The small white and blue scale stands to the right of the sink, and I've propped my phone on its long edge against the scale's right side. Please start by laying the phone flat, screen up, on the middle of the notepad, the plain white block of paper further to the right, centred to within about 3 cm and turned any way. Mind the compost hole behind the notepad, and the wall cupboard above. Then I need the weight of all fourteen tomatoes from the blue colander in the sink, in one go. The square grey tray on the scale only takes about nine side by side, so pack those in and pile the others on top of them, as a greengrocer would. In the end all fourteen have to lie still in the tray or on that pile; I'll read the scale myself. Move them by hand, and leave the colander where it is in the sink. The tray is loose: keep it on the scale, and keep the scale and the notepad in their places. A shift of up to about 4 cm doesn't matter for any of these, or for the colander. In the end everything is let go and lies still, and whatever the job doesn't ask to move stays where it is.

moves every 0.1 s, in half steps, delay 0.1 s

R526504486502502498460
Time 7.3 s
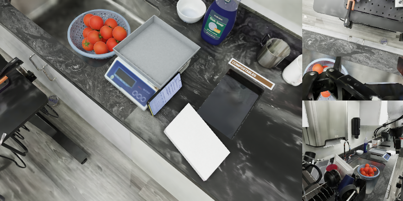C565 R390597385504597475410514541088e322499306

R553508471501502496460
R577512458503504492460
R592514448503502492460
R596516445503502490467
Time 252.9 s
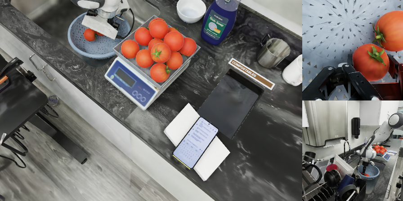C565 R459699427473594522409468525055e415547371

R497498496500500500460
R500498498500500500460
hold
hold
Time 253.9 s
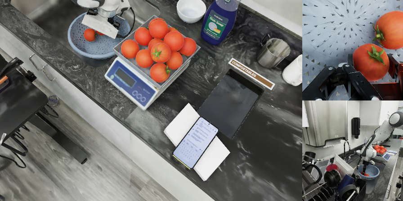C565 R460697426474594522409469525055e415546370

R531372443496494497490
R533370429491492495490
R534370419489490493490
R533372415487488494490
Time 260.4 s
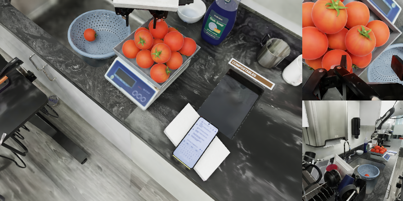C565 R506623364499600501400499503073e398510347

R416508564497468504500
R433506543498474502500
R437514541498474502500
R437520541498474500500
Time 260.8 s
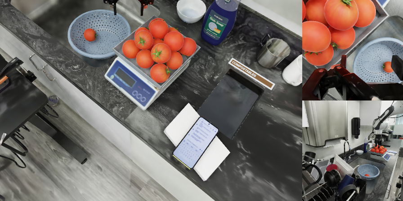C565 R495623376495600499401495490073e393507350

R432530549498472500500
R445526540500476500500
R447534541500472500500
R449540541500468500500
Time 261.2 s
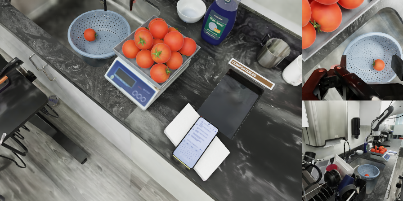C565 R487627384492600497402492481073e391506352

R447548545500464500500
R458540536500470498500
R461548537500470498500
R461556539500468498500
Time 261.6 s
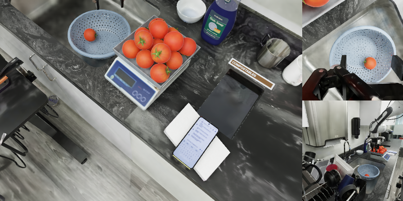C565 R479631391491599495406490469073e391506354

R458568546500466500500
R469560538502472500500
R469566540502472500500
R469570540502470500500
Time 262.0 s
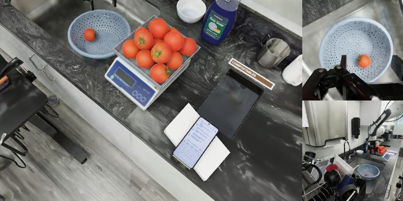C565 R473638397490599493410488458073e391507357

R464576545502468500500
R470564536502474500500
R469566540502472500500
R467568541502470500500
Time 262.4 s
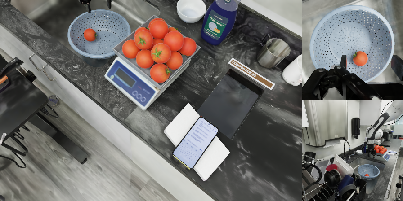C565 R467647403489599491416486448073e393510360

R462576547502468502500
R469564538502474500500
R469568540502474500500
R470568544502472500500
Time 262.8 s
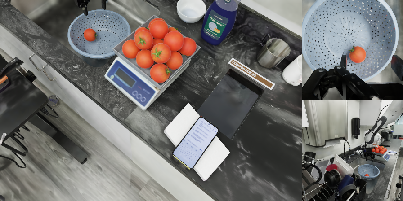C565 R462655409488599489422484439073e396513364

R466572547502470502500
R473562544502474502500
R481562537504476501500
R492558529504480499500
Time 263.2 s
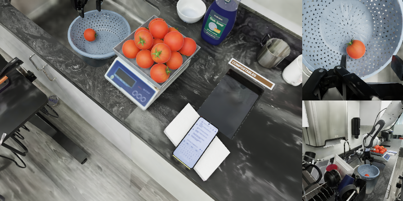C565 R455663415487598487429482432073e397517368

R497554523504484499500
R499550520504486499500
R499544520504486499500
R501538520506488499500
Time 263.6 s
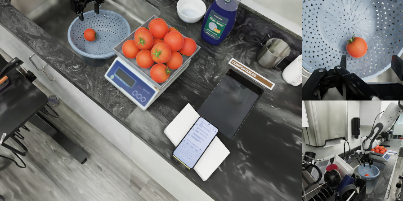C565 R453669417487598486433481428073e399521370

R500534518506488499500
R500532518506488499500
R500532518504488497500
R500532518504488497500
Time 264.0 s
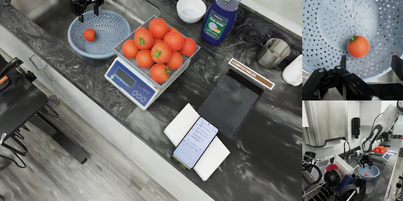C565 R452672418487598485435481427073e400523372

R502526516504490497500
R504522514506492497500
R508516511506494497500
R509514509506494497500
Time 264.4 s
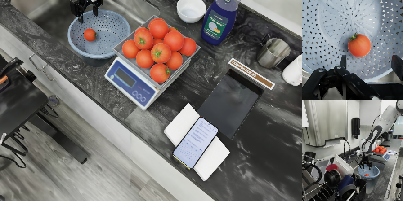C565 R451674419487598485436480425073e401524373

R509512509504494497500
R507512507504494499500
R505512505504494499500
R505510505
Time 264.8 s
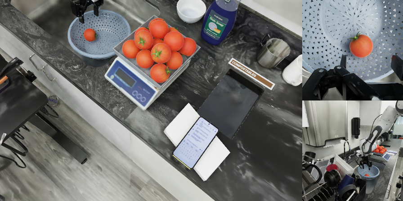C565 R452675419488598486437482424073e401524373

R502506502
hold
hold
hold
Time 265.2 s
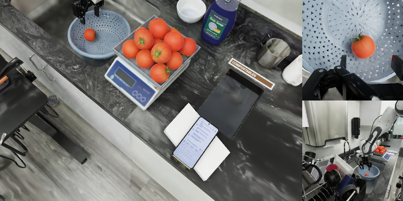C565 R452676420489598487438482423073e402525373

hold
hold
hold
hold
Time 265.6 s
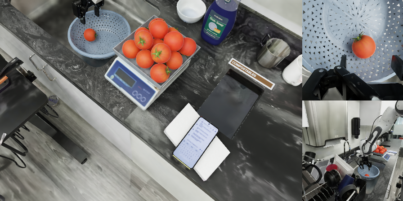C565 R452676420489598487438483423073e402525373

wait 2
R495528495
R491558489
R488572487
R488584485
R492582487
R498572488
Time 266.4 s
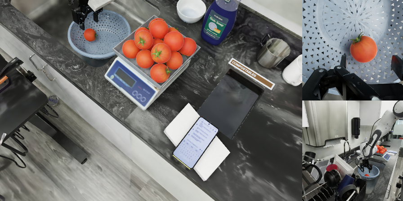C565 R450685418488598487439482422073e404530374

R503560494
R508542497
R510534499
R510528499497504496500
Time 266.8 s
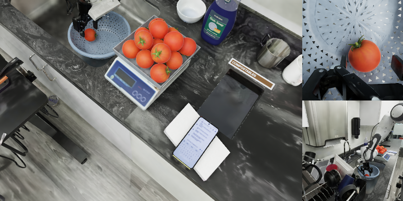C565 R448692417487598487440482422073e407535375

R508528497497504496500
R508528497497504496500
R507528495497504496500
R507528495497504494500
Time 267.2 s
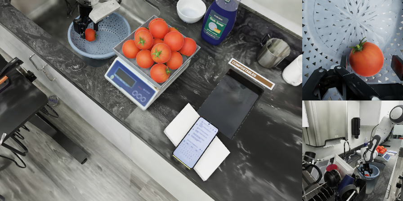C565 R448696417487598488440482422073e408537376

R508526497497504494500
R506520497497504494500
R506514499497504496500
R508510499497504496500
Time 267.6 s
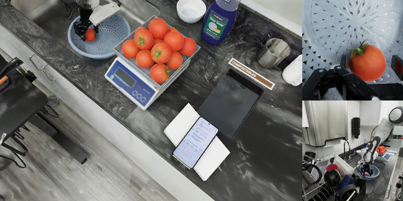C565 R448698416487598488440482422073e409539376

R508508501497504496500
R508508499497504496500
R508508499497504496500
R506508499
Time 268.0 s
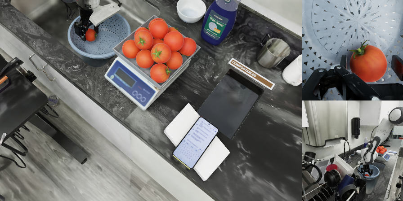C565 R448699416487598488439483423073e409540376

R504506499
hold
hold
hold
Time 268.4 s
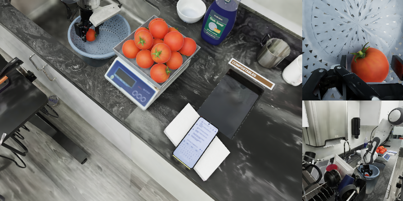C565 R449700416488598487438483424073e408540377

hold
hold
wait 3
R498498500500500500460
R498498500500500500460
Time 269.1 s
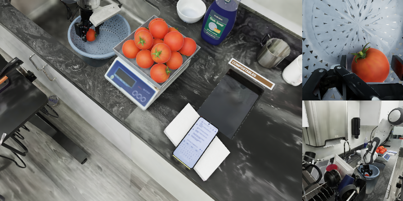C565 R449700416489598487438483424072e408541378

R498498500500500500460
R498498500500500500460
R498498500500500500460
R498498500500500500460
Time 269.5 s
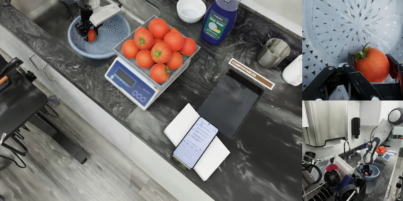C565 R449700416489598487438483424054e408541378

R498498500500500500460
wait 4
R503464504
R507430507
R518394502
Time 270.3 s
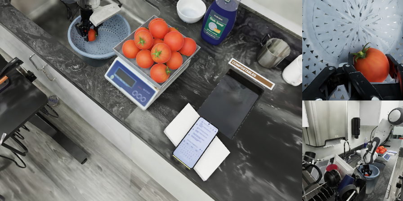C565 R450699417489599487438483424054e408539377

R523366489498502500490
R534352463498506500490
R541350442500508500490
R547354425502510500490
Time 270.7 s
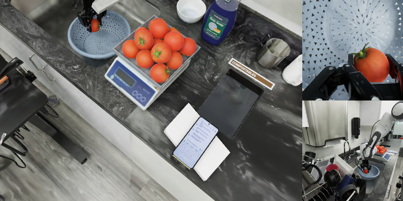C565 R457684417492599487436485424054e405530374

R546358421502510500490
R544362422504508501490
R541362426504506501490
R540362432504506501490
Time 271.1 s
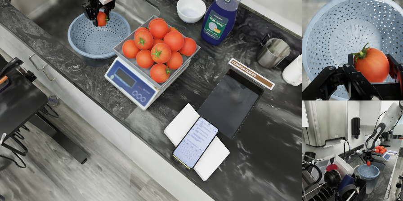C565 R468664407496599488431488429054e401519365

R540364434504506501490
R540364436506508501490
R542366438506508501490
R548368435506508501490
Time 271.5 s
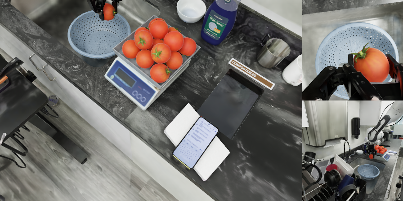C565 R477648398499599488428491432054e396511358

R554370434506506501490
R562378433508506501490
R570384432508508501490
R568406437508506501490
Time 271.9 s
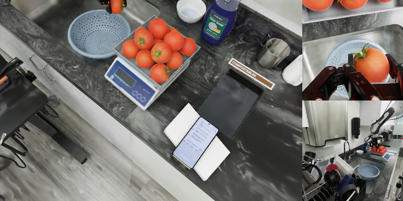C565 R488627386502599490423495436054e390505351

R565426443508504501490
R560442450508504503490
R540464468507500505490
R544474468507500505490
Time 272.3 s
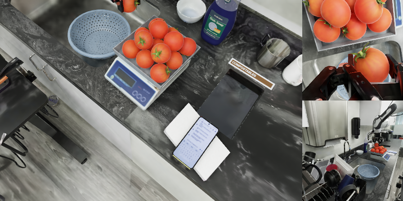C565 R498616376505599490420498440054e390504348

R554484465507500505490
R567488455509502505490
R556496466509500505490
R562500464509500505490
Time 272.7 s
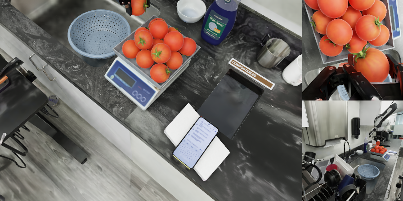C565 R505612369506599490418500442054e392505346

R566504463509500505490
R575504456508500503490
R560504468508500503490
R555520473509500505490
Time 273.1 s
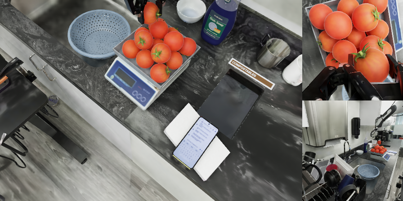C565 R512612362508599491417501444054e396508345

R544532482509498505490
R541538487509498505490
R531542494507496505490
R524540501508496503490
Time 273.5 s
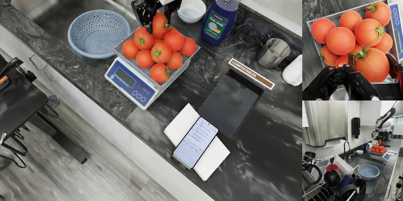C565 R518616356507599491416501446054e401512344

R519536508508496503490
R517528510508496501490
R515518510508496501490
R515516510508496501490
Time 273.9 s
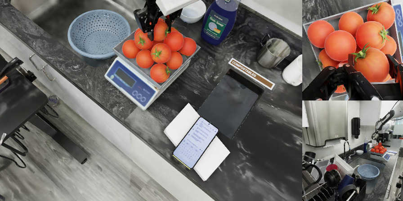C565 R519621355507599491416501446054e404515344

R515516510508496501490
R513520508508496501490
R513522508508496501490
R513518508508496501490
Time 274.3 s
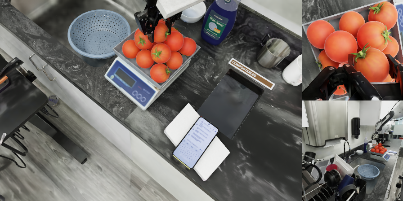C565 R520623356507599491416501446054e404515344

R511512509508496501490
R511508509508496501490
R511506507508496501490
R511506507508496501490
R511506507508496501490
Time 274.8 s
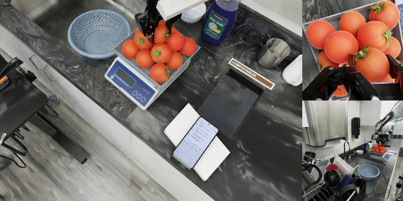C565 R520624356507599491416501446054e405516344

R511506505506496501490
R510504503
R508502501
R504502499
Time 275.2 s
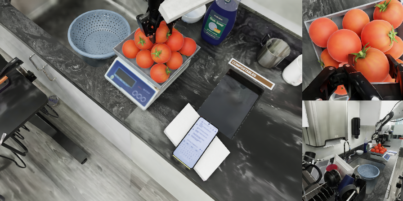C565 R521625357507600495417503444054e406517344

hold
hold
R496500499
R496500499
R496500499
R496500499
R496500499
R496500499
R496500499
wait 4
R498498498498500502524
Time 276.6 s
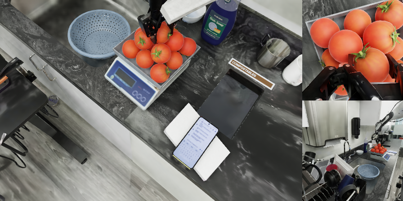C565 R522625357507600495417503444054e406517344

R498498498498500502524
R498498498500500500524
R502498500500500500517
R502498502500500498508
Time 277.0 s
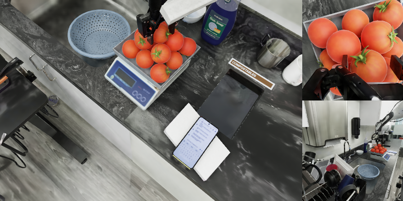C565 R521625356505600495417502444074e406517344

R503498506
R503498506
R503498506
R503498506
R503498504
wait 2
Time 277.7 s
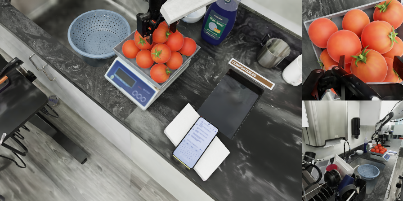C565 R521625356506600495417502444078e406517344

R500470500
R498442500
R473420497
R443408495
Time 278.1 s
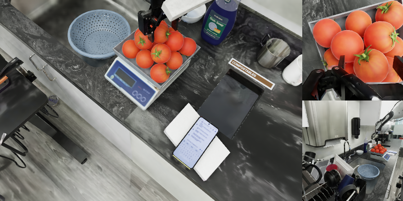C565 R522622357507600495417503444078e405516344

R412422491
R392442488
R383462485
R403480486
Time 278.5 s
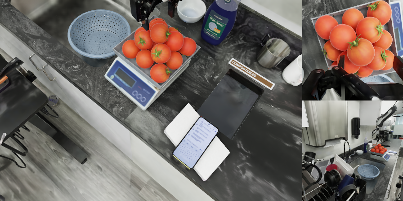C565 R516611357508600495417504444078e398509343

R414486487
R426490490
R434492490
R440492490
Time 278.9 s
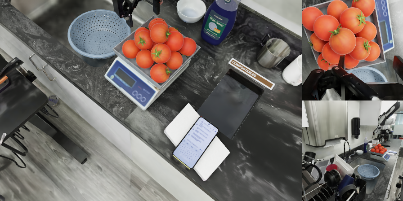C565 R507608356506600495417502444078e391504342

R448490491
R453492492
R457492492
R459494491
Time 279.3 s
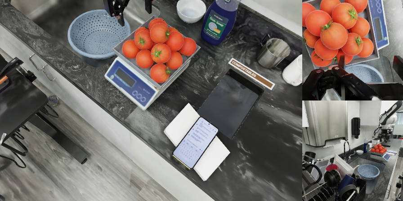C565 R502607355506600495417502444078e387501342

R460494491
R465494493
R471496494
R477498495
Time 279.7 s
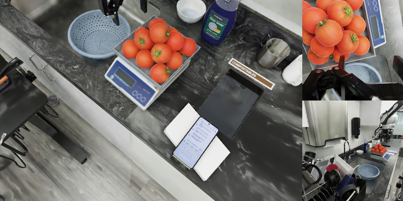C565 R499606355506600495417502444078e384499341

R479500495
R481500494
R483500494
R487498496
